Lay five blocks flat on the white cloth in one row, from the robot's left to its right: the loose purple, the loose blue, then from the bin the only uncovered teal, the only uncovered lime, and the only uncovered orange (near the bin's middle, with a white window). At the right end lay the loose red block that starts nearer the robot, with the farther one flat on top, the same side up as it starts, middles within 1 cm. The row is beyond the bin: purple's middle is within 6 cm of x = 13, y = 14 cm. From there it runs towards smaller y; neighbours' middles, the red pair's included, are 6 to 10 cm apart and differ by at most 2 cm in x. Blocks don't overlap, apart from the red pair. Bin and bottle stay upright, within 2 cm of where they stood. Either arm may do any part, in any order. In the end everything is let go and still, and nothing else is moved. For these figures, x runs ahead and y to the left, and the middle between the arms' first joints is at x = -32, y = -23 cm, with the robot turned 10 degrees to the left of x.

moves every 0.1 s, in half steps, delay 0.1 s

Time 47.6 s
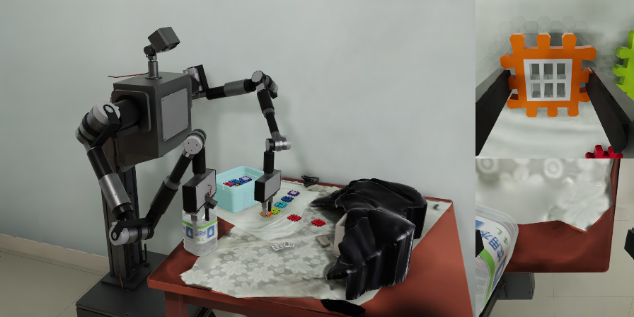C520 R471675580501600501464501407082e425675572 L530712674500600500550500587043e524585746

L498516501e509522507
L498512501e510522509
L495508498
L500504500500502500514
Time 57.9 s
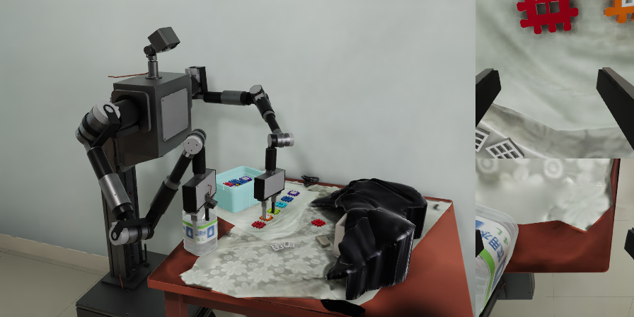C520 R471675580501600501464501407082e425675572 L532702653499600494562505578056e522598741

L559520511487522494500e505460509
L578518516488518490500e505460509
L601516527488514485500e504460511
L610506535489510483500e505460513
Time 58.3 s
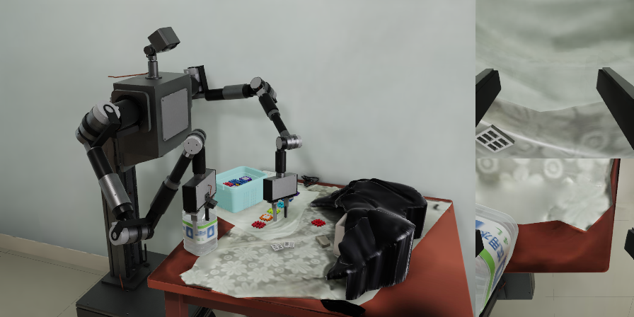C520 R471675580501600501464501407082e425675572 L545706654503598483574509566056e523590743

L619500542491506480500e505462513
L619492546491502480500e505466513
L606488547493500481500e504470511
L583486536496500484500e501480508
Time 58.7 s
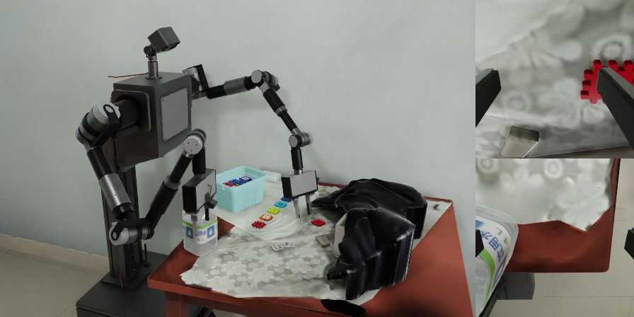C520 R471675580501600501464501407082e425675572 L569706662516595474578504562056e524583745

L551490522498498490500e501488504
L519496510e501496502
hold
hold
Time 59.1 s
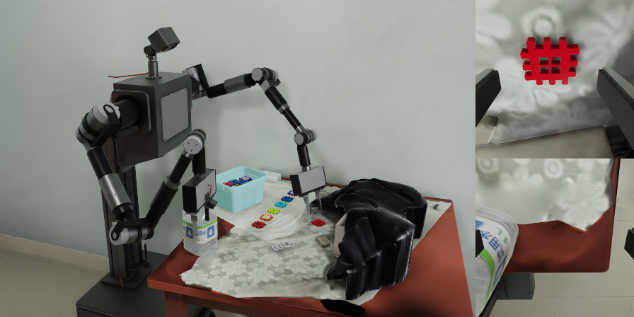C520 R471675580501600501464501407082e425675572 L579705667522594474578500563056e524580746

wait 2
L503512497
L506522494501502502500
L502516495
L502518495
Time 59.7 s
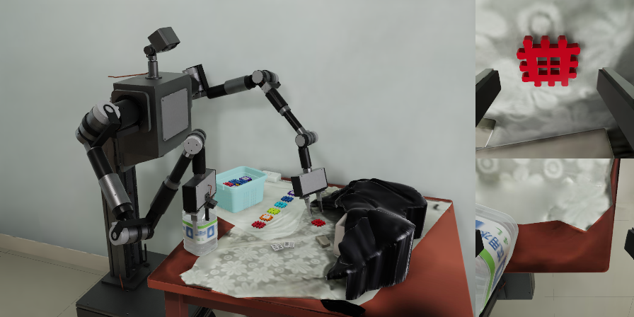C520 R471675580501600501464501407082e425675572 L580707666521594473578500562056e525583746

L506524494
L503516497
L501518496
L504524492e508534504
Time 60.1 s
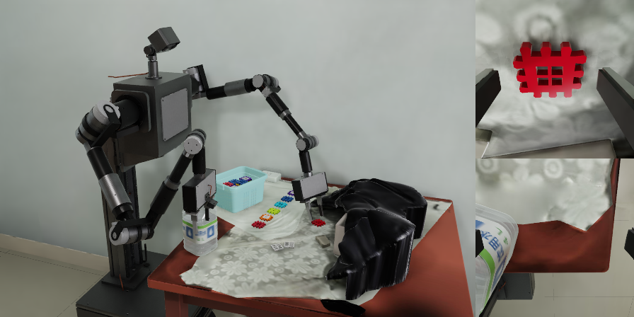C520 R471675580501600501464501407082e425675572 L581710665521594473578500562056e525588746

L503516497e509524507
L497514497
L503512497
L501512497
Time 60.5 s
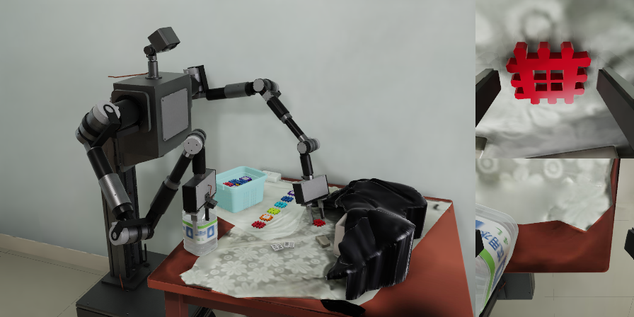C520 R471675580501600501464501407082e425675572 L581713664521594473578500562056e526592746

L499508498
L500504500500500500480
L500502500500500500480
L500500500500500500493
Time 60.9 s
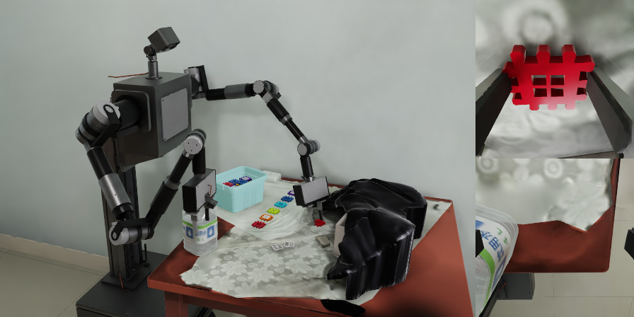C520 R471675580501600501464501407082e425675572 L582715663521594473578500562043e526594745

L500500500500500500494
L500500500500500500494
L500482500500500500504
L497464499
L475444496
L456428495e491418512
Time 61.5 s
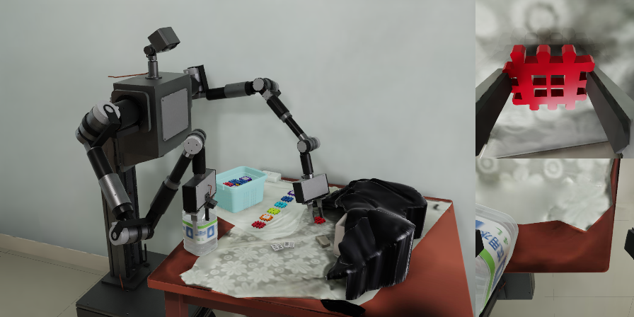C520 R471675580501600501464501407082e425675572 L580710663521594474578500562043e525589746

L446422496e486412514
L438424493
L442426493
L445424494
